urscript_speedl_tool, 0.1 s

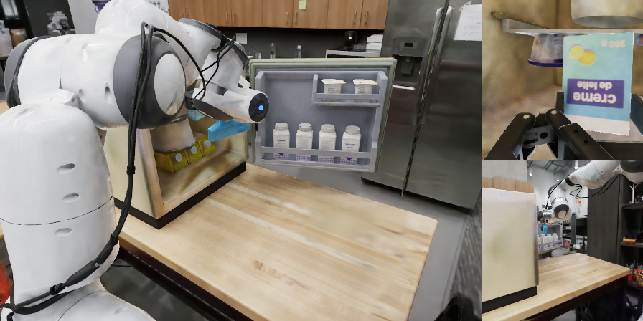R -147 267 1003, -54 14 83, -84 2 -54, 65. Camera 622, -2 44 90, 100 4 0

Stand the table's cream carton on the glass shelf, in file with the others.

speedl(in_tool([0.001, 0.013, 0.040, 0.00, -0.02, -0.03]), a=5)
rq_move(181)
